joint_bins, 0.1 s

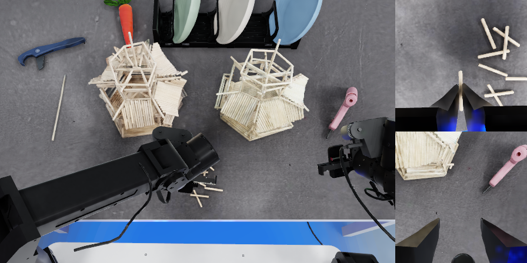R joints -3 52 46 -49 -9 -13, 247 -296 170, 56 12 -82, 21 -98 0, 43. L joints -56 100 67 -48 -10 -48, 215 43 59, 22 -2 -98, -12 -99 0, 3. Camera -3 10 848, 39 -2 -92, 0 -100 2

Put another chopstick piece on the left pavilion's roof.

128 128 128 128 128 128 123 139 121 133 120 123 128 0
